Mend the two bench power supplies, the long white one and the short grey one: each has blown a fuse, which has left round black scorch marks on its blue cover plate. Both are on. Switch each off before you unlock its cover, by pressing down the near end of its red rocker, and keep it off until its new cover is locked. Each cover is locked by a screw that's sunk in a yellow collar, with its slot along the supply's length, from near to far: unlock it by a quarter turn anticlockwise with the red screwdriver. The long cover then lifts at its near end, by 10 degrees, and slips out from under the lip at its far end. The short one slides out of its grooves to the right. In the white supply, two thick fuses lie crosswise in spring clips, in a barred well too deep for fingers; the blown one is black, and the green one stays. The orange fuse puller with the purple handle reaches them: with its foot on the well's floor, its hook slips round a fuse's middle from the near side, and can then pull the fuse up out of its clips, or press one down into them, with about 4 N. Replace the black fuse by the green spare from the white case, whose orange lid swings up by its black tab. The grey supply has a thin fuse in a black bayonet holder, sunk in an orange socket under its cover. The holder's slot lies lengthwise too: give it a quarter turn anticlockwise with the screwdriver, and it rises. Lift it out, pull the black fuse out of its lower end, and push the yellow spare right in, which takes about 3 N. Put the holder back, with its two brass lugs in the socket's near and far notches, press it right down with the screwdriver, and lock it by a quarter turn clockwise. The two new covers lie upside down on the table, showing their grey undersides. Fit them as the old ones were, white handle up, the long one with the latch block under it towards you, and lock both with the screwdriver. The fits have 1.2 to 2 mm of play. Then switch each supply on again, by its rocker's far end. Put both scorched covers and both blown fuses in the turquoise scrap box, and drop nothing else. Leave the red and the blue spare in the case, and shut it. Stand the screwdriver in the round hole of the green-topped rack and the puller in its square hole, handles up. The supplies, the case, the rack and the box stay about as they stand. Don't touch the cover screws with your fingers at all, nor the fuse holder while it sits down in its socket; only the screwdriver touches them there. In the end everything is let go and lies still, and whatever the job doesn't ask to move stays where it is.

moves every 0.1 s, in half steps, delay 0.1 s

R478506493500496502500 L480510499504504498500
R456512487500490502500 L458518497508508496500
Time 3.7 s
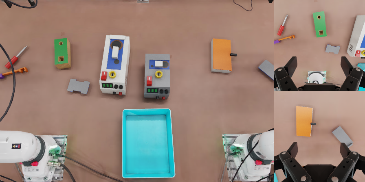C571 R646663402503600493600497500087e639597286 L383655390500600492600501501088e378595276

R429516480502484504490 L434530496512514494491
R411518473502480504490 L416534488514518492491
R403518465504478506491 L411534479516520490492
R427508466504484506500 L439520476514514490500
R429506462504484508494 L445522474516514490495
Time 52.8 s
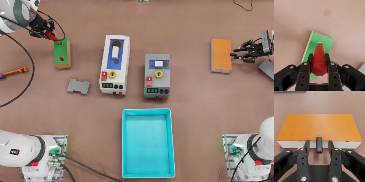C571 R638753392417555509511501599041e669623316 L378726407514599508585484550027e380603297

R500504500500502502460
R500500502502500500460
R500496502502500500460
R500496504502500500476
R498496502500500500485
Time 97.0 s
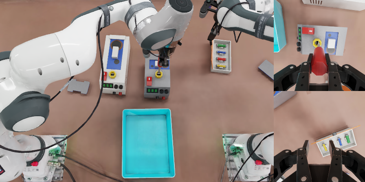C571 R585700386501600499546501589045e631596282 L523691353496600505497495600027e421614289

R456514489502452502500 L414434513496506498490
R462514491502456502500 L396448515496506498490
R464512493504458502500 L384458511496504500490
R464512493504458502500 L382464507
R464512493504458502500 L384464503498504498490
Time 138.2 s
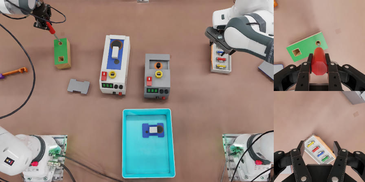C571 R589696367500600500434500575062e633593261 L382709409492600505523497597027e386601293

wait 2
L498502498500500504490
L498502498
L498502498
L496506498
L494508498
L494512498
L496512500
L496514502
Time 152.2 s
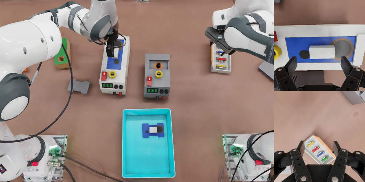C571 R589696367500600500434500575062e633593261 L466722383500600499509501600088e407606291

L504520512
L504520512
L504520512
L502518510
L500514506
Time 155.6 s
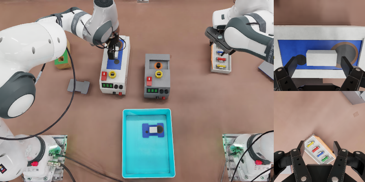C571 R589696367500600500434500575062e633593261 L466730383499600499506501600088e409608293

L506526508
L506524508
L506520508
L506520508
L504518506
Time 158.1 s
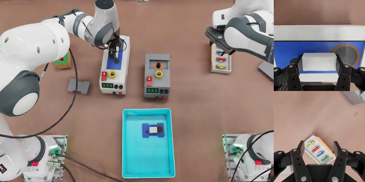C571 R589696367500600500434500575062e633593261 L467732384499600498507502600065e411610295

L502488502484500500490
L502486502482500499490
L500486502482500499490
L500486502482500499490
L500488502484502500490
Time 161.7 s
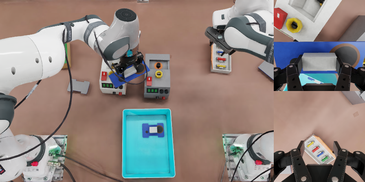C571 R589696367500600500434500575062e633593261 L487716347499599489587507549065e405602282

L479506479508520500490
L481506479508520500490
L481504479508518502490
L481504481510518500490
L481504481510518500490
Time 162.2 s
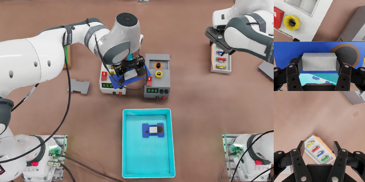C571 R589696367500600500434500575062e633593261 L489716344499599489592505540065e405601280

L478504487508514500490
L474504491508508502490
L474504497508506502490
L474504499508504502490
L474504499508504502490
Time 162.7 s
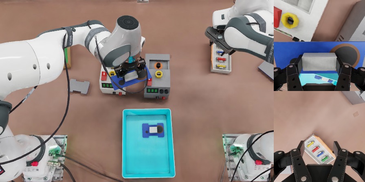C571 R589696367500600500434500575062e633593261 L489716342499599490593505536065e404600279

L474504499508504502490
L476504495506502502490
L482502495
L490502496
hold
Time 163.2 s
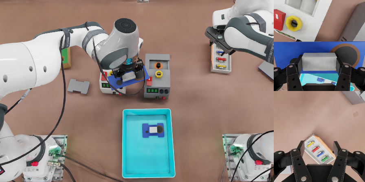C571 R589696367500600500434500575062e633593261 L486716342498600493594504534065e402599278

hold
L504502504
L504502504
L504502504
L504502504
L504502504
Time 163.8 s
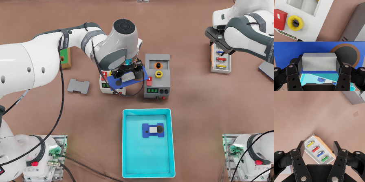C571 R589696367500600500434500575062e633593261 L485716341498600494594504534065e402599277

L504502504
L504502504
L504502504
L504502504
L504502504
L504502502
L502502502
hold
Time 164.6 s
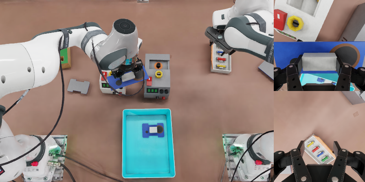C571 R589696367500600500434500575062e633593261 L486716342498600494594504535065e402599277

hold
hold
hold
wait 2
L507498476500518498490
L515498454502534498490
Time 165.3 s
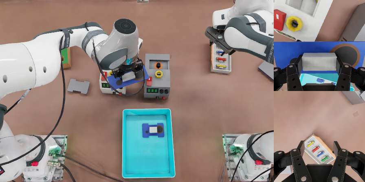C571 R589696367500600500434500575062e633593261 L486717342498600494594504534065e403599277

L522498433502548496490
L522498419504554496490
L517498414504556496490
L509494414504558494490
L503490414504558494490
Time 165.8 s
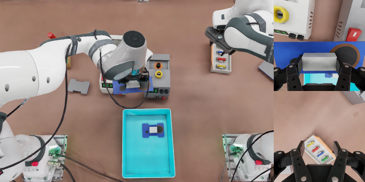C571 R589696367500600500434500575062e633593261 L493718330496600496600504504065e403599275

L499488414506558494490
L497488414506558494490
L497488414506560494490
L495490414504560496490
L492492416504558496490
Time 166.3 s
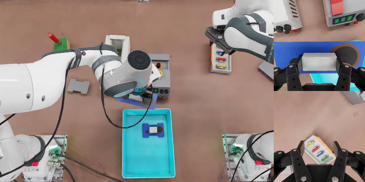C571 R589696367500600500434500575062e633593261 L496717316496600499596503472065e401597270

L490492416506558496490
L488492416506558496490
L484492416506558496490
L482490415506560498490
L480490417506560498490
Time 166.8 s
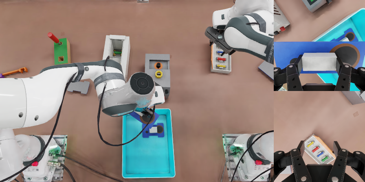C571 R589696367500600500434500575062e633593261 L499717299496600502578504438065e399596265

L480490419506560498490
L478492419506558498490
L476492419506558498490
L476492419506558498490
L474492421506558498490
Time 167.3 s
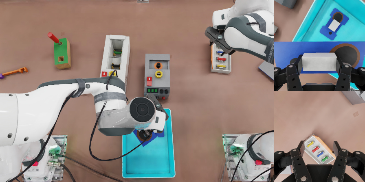C571 R589696367500600500434500575062e633593261 L499717283497600506551507415065e396595261

L474494423506558498490
L474494423506558498490
L474510425506560500490
L476524425506560500490
L478550441504548498490
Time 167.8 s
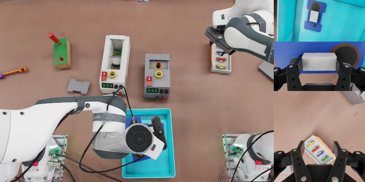C571 R589696367500600500434500575062e633593261 L497718267498600509518509402065e394594257

L479572459504536498490
L483572479502524498490
L488584492500514500490
L492592498498510500490
L496578500
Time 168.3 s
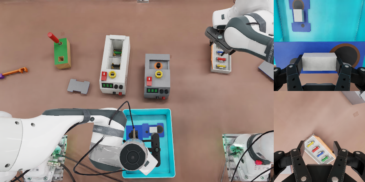C571 R589696367500600500434500575062e633593261 L495730261500599512503512401065e398596258

L496584502
L496586504
L494574506
L492572504
L492564502
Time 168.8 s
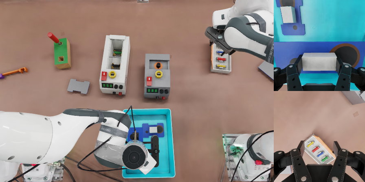C571 R589696367500600500434500575062e633593261 L496745261499599511501511401065e409599261

L494556502
L494546500
L496538500e525514521
L498530498e519512519
L500526498
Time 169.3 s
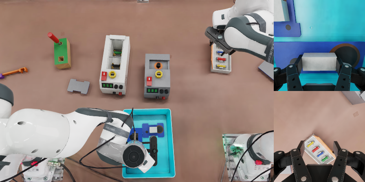C571 R589696367500600500434500575062e633593261 L495753262499599512501512401065e415602264

L500522498
L500518498
L500518496
L500518498
L500516498
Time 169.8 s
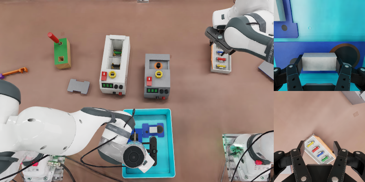C571 R589696367500600500434500575062e633593261 L495756262499599512501512401065e418604265

L500512500
L500508500
L500504502
L498504502
L498502502
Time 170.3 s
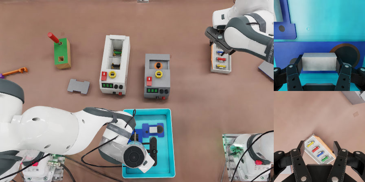C571 R589696367500600500434500575062e633593261 L495758261500599511501511401065e419605266

L496502500
L494502498
L492500496
L492500496
L494498496
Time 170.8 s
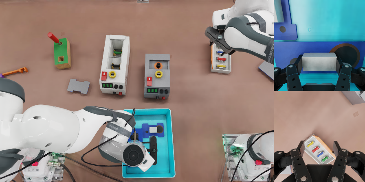C571 R589696367500600500434500575062e633593261 L495759262500599511502511401065e419605266

L496498498
L496498500
L496498500
L496498500
L496498502
L496498502
L496498502
L496498502
L496498502
L496498502
L498498502
L498498502
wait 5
L502498500502498500522
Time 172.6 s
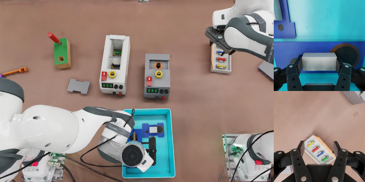C571 R589696367500600500434500575062e633593261 L495759261500599510502510401065e419605266

L502498500502498500522
L502498500502498500522
L502498500500500500516
hold
hold
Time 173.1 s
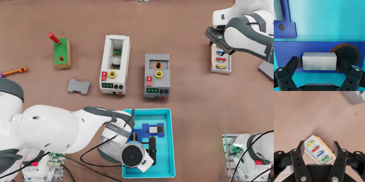C571 R589696367500600500434500575062e633593261 L495758262500599511502511401086e418604266

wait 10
L500484498
L500468496
L500438492
L500414488
L498398488
L496390492
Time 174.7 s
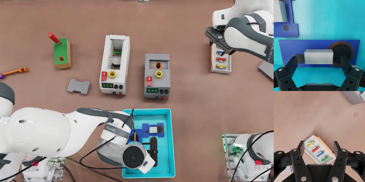C571 R589696367500600500434500575062e633593261 L496751260500599511502511401086e413602263

L494390496
L492392498
L503414524500510500500
L517434551498520502500
L524456563496522502500
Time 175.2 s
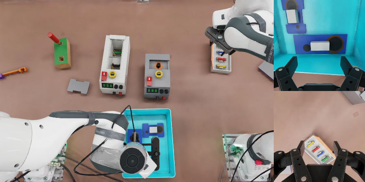C571 R589696367500600500434500575062e633593261 L496729261500599512497512401086e399596258

L536476577494526504491
L542490583494528504491
L547498587494530504491
L540506559494522504500
L544512559494522504495
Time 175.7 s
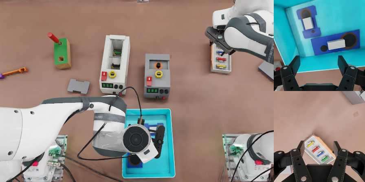C571 R589696367500600500434500575062e633593261 L500723276501599512478512403077e397595260

L548514563492526504495
L552514576492530506495
L555512590492532506495
L555512596492534506495
L555514592492534504495
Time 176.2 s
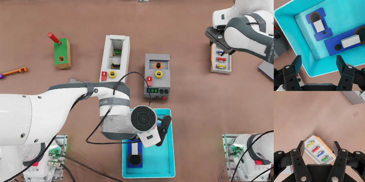C571 R589696367500600500434500575062e633593261 L505721290501599510459510409068e402597264

L553514592492534504494
L551514592492534504495
L547514589492532504500
L547512591492534504495
L545514593492534504500
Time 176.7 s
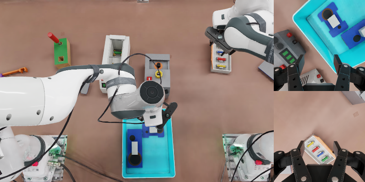C571 R589696367500600500434500575062e633593261 L511720305501600509441508420062e407599270

L543514589492532504500
L543516593492534502500
L543516595492534502500
L539516589492532502500
L539516593492534502494
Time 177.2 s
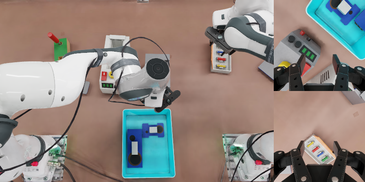C571 R589696367500600500434500575062e633593261 L515718323500600508422505438058e411603278

L539516595492536502494
L537516589492532502494
L537518593490534502500
L537518597490536502500
L535520589492532500500
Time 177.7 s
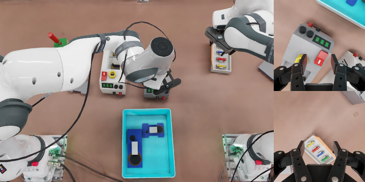C571 R589696367500600500434500575062e633593261 L518716338500600506409502458052e415608286

L535520593492532500495
L535520595492536500495e532566579
L534518585492532500495e530564575
L533520595492534500500
L529524603494534500500
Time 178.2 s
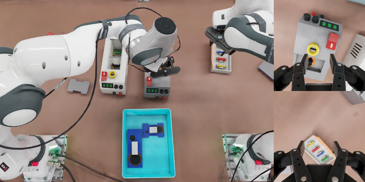C571 R589696367500600500434500575062e633593261 L521714352500600502402501480047e419615294

L527528599496532500500
L526546583498524500500
L524558565498518500500
L521566549498512500500
L517564541498510502500
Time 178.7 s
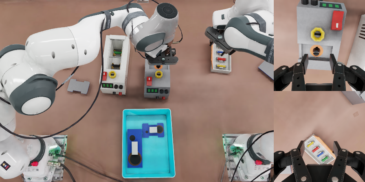C571 R589696367500600500434500575062e633593261 L524717363500600500400500496047e422622301

L513556536500506500500
L509548532
L507544528
L507544526
L507546526
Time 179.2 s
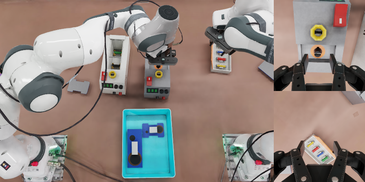C571 R589696367500600500434500575062e633593261 L524722365499600500400499499047e424626303

L507548526
L509544526
L509540526
L509534526
L509532526
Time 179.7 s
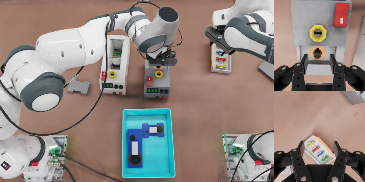C571 R589696367500600500434500575062e633593261 L524724365499600499400499499047e425627304

L509530526
L507528520
L508522514
L506510506
L504500500
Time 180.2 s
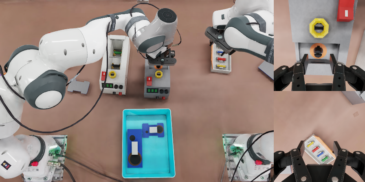C571 R589696367500600500434500575062e633593261 L525729368500600500400500499047e425630306

L502494498
L498492496
L496496496
L494498496
L494498496
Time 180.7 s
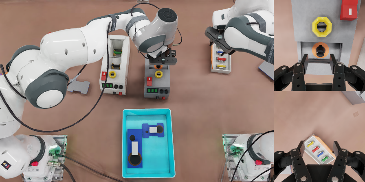C571 R589696367500600500434500575062e633593261 L526728368501600500400501499047e425630307

L494498496
L494498496
L494498496
L494498496
L492498496
L492498498
L492498498
L494498500
L494498500
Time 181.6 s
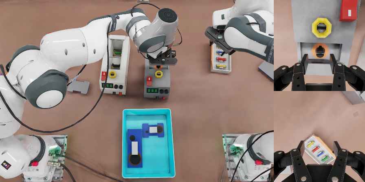C571 R589696367500600500434500575062e633593261 L526728368501600500400501499047e425630306

L496500500
hold
hold
hold
hold
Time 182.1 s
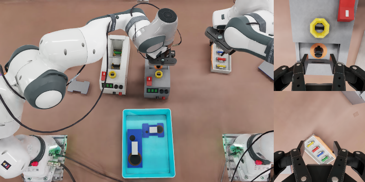C571 R589696367500600500434500575062e633593261 L525728368500600500400500499047e425630306

hold
L502508502
L502516502
L504524502
L506528504
L510532504
L512532506
L514530506
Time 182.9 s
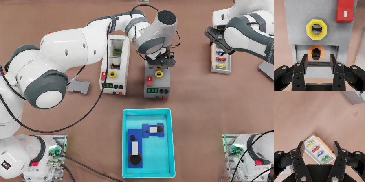C571 R589696367500600500434500575062e633593261 L523731367499600500400499499047e425630306

L514530506
L516532508
L516530508
L516526508
L516524508
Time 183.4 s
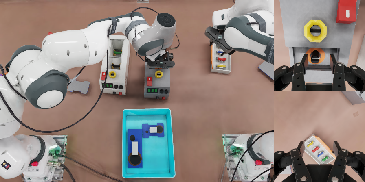C571 R589696367500600500434500575062e633593261 L523733367499600500400499499047e425630306

L516522508
L516518508
L516518508
L516516508
L516516508
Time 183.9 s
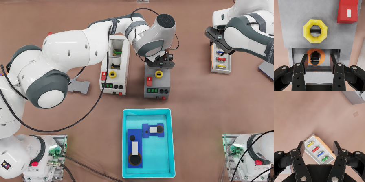C571 R589696367500600500434500575062e633593261 L523735367499600500400499499047e426631307

L516514506
L512510506
L510504504498500500460
L508498504498500500460
L506494502498502500460
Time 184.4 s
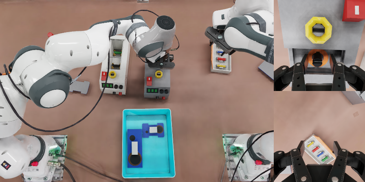C571 R589696367500600500434500575062e633593261 L525737368501600501400501499030e426633308

L502494500498502502471
L498498498498502502481
L498498498498502502481
L498500498500502500481
hold
